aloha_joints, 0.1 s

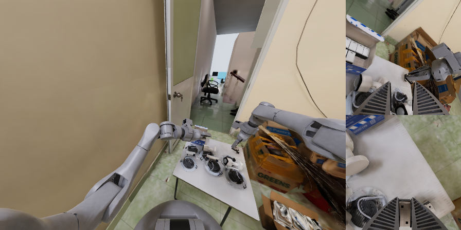R joints 18 -55 -76 -59 24 -54 59, 584 -455 80, 14 11 -98, 55 -83 -1, 21. L joints 28 8 26 -99 -90 58 33, 542 -204 218, 38 -79 -48, -36 -60 71, 41. Base. Camera 39 26 686, 86 1 -50, 1 -100 -1
[0.482, 0.138, 0.446, -1.733, -1.563, 1.010, 0.579, 0.34, 0.319, -0.962, -1.319, -1.028, 0.410, -0.943, 1.027, 0.18, 0.000, 0.000, 0.000]

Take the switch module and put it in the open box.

[0.480, 0.139, 0.438, -1.719, -1.571, 1.010, 0.560, 0.35, 0.325, -0.988, -1.306, -1.091, 0.426, -0.984, 1.024, 0.07, 0.000, 0.000, 0.000]
